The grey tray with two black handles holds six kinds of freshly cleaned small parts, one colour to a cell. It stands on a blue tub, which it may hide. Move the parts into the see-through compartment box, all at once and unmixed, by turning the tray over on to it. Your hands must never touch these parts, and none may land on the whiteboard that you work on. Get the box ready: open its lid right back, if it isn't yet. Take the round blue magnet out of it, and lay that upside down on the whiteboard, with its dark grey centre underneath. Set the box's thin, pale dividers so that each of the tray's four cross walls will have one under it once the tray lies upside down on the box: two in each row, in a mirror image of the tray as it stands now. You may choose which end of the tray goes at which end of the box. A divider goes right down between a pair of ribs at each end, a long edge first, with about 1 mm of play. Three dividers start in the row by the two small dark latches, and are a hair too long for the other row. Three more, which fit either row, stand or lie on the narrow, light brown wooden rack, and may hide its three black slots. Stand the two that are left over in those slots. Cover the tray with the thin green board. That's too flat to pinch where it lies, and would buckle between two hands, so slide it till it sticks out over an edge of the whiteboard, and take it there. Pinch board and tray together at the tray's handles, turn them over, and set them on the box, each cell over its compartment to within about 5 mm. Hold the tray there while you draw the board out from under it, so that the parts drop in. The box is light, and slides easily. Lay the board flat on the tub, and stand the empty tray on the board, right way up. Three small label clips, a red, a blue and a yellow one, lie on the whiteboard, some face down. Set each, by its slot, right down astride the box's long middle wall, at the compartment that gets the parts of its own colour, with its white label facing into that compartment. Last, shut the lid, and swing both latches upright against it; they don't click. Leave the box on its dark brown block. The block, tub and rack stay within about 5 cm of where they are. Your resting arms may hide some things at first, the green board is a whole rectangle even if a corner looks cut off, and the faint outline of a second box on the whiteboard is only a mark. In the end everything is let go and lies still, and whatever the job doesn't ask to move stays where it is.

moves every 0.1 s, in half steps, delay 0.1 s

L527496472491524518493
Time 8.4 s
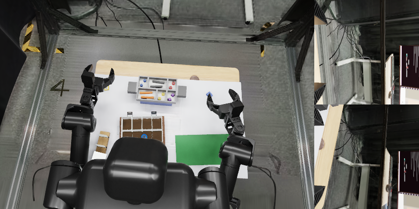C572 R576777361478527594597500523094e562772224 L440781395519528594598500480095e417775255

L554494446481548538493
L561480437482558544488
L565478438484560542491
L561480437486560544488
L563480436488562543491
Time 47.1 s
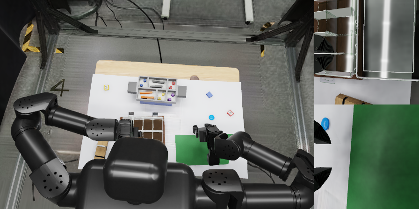C572 R557806322493587549401500486042e620709248 L475791308501598518400500502000e390720310

R480502504e496528493
R485502505501500504500e496526491
R489500504e497524486
R496500503501502504500e497522484
R502500502502504502500e496520480
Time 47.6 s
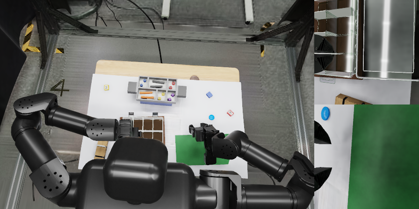C572 R553806323489586549401497485042e619715247 L475791308501598518400500502000e390720310

R510502500500506502500e498518478
R514502499500506502500e497516476
R522502500500508500500e497512474
R528502496500508498500e497510474
R530502496500508498500e497506474
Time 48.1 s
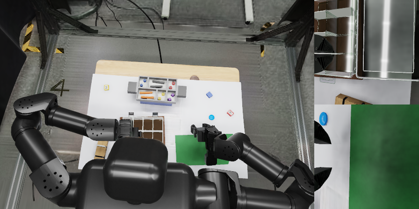C572 R556806322491586550401496490042e618719241 L475791308501598518400500502000e390720310

R532502496499508496500e499504474
R533502493499508496500e497502476
R533502493499508496500e500498478
R531502494499506496500e498498480
R526500497e499498484
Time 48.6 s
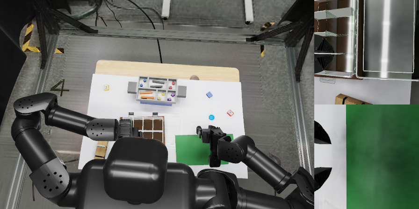C572 R564807321497587550400498496042e618720235 L475791308501598518400500502000e390720310

R520500498500504498500e500498488
R514500499e499500494
R506500499e499500496
hold
hold
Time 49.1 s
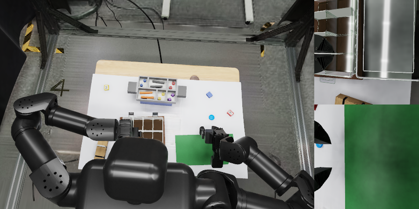C572 R567807320499587549400500498042e617719233 L475791308501598518400500502000e390720310

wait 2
R498516502 L499506496
R496532503502500498500 L499512494498500500500
R497532496 L498512492
R498524492 L499510494496500501500
R503512485 L499508494494500501500e506488507
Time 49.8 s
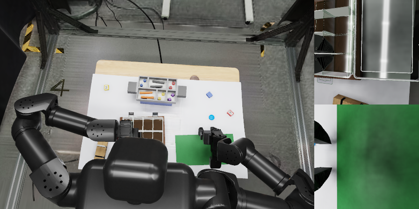C572 R566812320500586550400501498042e617721234 L475793307501599517400500502000e390720310

R505506474498504502500 L499506496e506484509
R507504462498506500500 L498502502496500501500
R506504458498508500500 L498502500494500501500
R505504454498510500500 L497500505
R507504452498510500500 L499500504
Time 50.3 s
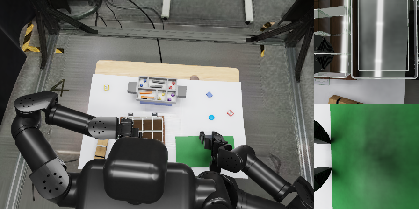C572 R568812314502586551400500503042e616720227 L475794306500599512400500503000e390718311

R504504450498510500500
R504504450498510498500
R504504448498510500500 Le503488504
R504504448498510500500 Le503486505
R501504457498510500500
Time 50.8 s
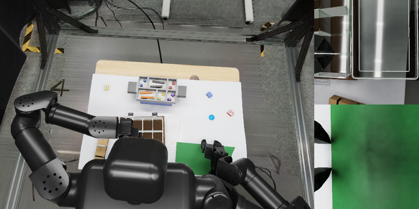C572 R570812303507586551401500513042e611721213 L475794306500599512400500503000e390717311

R499504464496508501500
R499504465498506500500
R499504465498506500500
R498490482
R500478498
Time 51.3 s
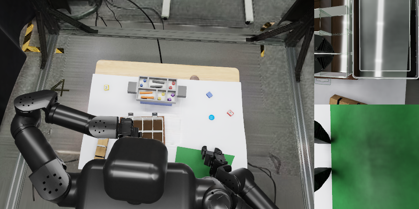C572 R570812295510586549402500519042e607720204 L475794307500599512400500503000e391716311

R502474510
R501484506
R501486504
R501486504 Le503488504
R501484506 Le503488504
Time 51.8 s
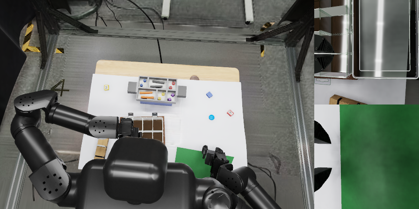C572 R570808295510587549402500519042e608718204 L475794306500599512400500503000e391716311

R501486504
R501486504
R501486504
R501490504
R500496502
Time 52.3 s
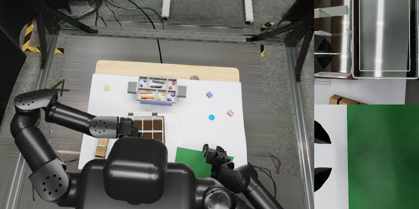C572 R570804297510587549402500519042e608717204 L475794307500599512400500503000e391715312

hold
hold
L498500500500496500500
hold
hold
hold
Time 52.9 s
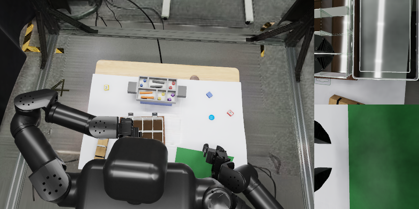C572 R570804297510587549402500519042e608717204 L475794307500599512400500501000e391715312

hold
L498502498
L499502496498498500500
L499502496
hold
hold
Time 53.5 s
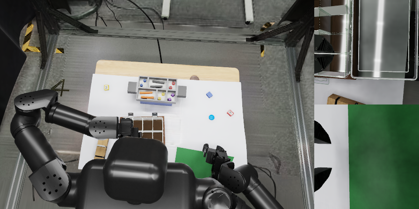C572 R570804297510587549402500519042e608717204 L474794306500599511400500500000e391715312

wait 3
L500500498
L500502498498500498500
L500502500
L500504502496500501500
L500508502494500501500
L498510502
L499508504496498499500
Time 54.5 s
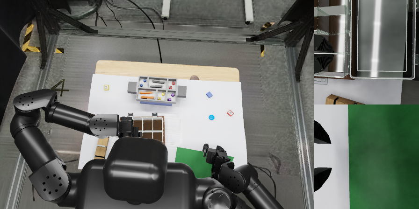C572 R570804297510587549402500519042e608717204 L475795306500600508400500501000e391715311

L499506504
L499504504
L499504504
L499504504
L499504504
L499504504
L499504504
L499504504
L499504504
L499504504
L499504504
L499504504
L499502504
L498498502498498500500
L498494500496498501500
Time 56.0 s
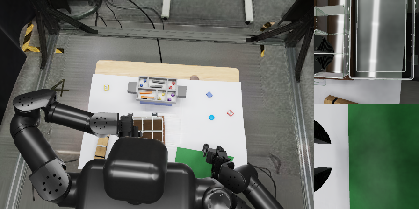C572 R570804297510587549402500519042e608717204 L475795306500600506400500500000e390715311

L498492500494498501500
L501492504494498499500
L501496506494500499500
L501498506496500499500
L501498506
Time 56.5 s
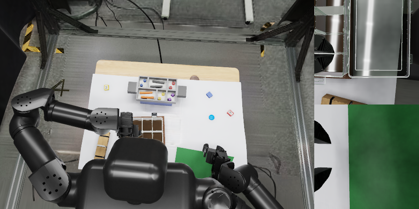C572 R570804297510587549402500519042e608717204 L474794305500600499400500500000e390715311

L501498506
L501498504
L501498504
L501498504
L501498504
L501498504
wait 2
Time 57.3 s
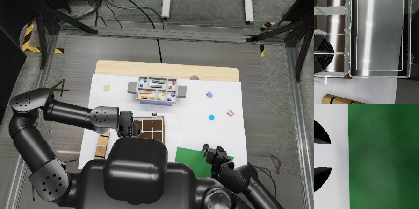C572 R570804297510587549402500519042e608717204 L474794305500600499400500499000e390714311

hold
L500500498
L500500498498498500500
L499500496496498501500
L500502498494500501500
hold
L502502502494500499500
L502504500494500499500
